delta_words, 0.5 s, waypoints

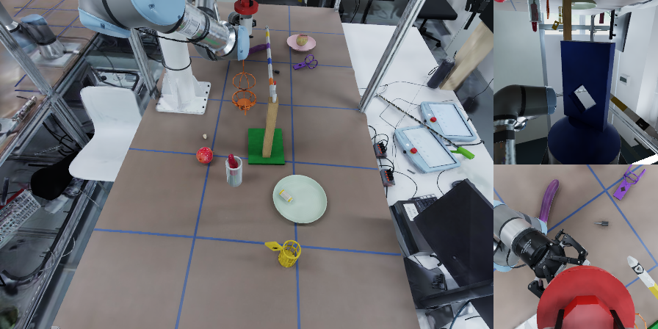R 9 562 1328, 0 100 0, 76 0 -65, 53. L 9 670 1323, 23 -33 -91, 97 0 25, 65. Camera 996, 1 82 57, 100 -2 0

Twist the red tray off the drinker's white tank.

R left 6 down 8 near 134 cw 22 close 40 L tipaway 0 close 40
